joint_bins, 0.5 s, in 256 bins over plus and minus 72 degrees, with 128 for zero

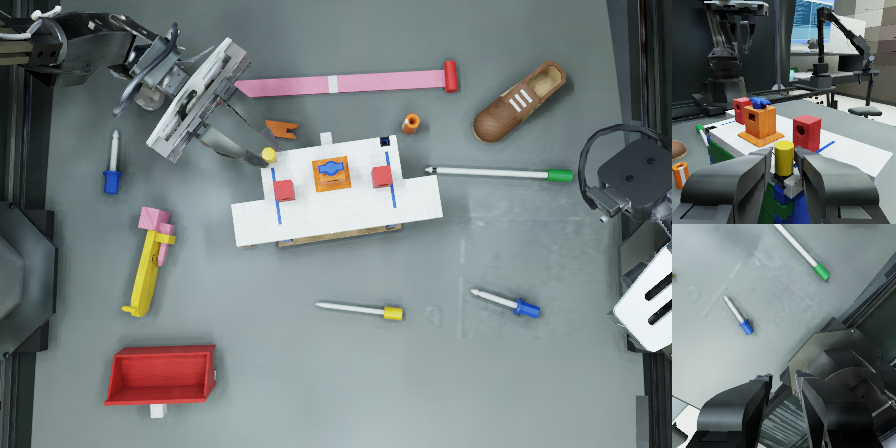R joints -6 -33 35 1 91 47, 11 -298 208, -2 -8 -100, 62 -78 5, 19. L joints 53 31 30 -91 89 150, 148 79 114, -60 -80 1, -80 60 0, 14. Camera 24 -4 714, 7 0 -100, 0 -100 -1

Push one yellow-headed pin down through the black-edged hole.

128 129 128 128 128 128 75 128 127 129 127 129 127 0
